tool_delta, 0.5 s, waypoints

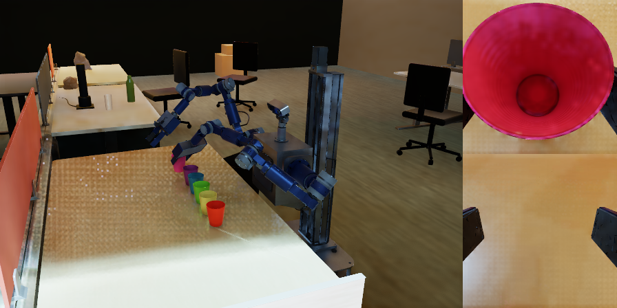R -406 665 2013, -66 70 -28, -40 0 92, 86. L -266 763 2007, -48 70 54, 74 -1 67, 73. Base. Camera 854, 0 34 94, 100 0 0

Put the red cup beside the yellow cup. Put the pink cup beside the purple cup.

R500500500 L488509497500500500478 B500500500
